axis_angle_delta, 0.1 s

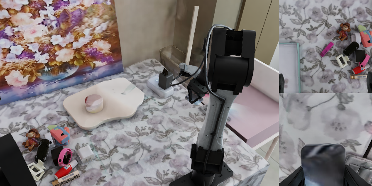R 253 -397 81, 21 13 -97, 31 -95 -6, 45. L 283 272 310, 47 0 -88, -1 -100 -1, 98. Camera -283 143 706, 67 -38 -64, -49 -87 0

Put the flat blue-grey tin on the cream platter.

right position: 1.3 1.9 1.3; rotation: -0.87 -0.50 -0.03 3.5; gripper: 0.0
left position: 0.0 0.0 0.0
